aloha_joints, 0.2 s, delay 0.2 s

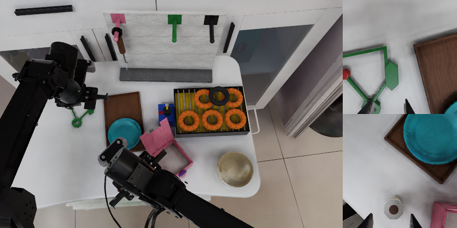R joints 60 114 103 -48 6 12, 275 110 77, 31 33 -89, 72 -69 -1, 36. L joints -5 121 120 -68 -1 2, 474 262 67, 20 -2 -98, -9 -100 0, 32. Camera 158 12 761, 38 0 -93, 1 -100 0
[-0.094, 2.111, 2.102, -1.185, -0.025, 0.032, 0.36, 1.053, 1.986, 1.800, -0.840, 0.101, 0.214, 0.41]

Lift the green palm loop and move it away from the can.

[-0.093, 2.116, 2.072, -1.149, -0.025, 0.033, 0.36, 1.054, 1.980, 1.798, -0.842, 0.102, 0.217, 0.41]
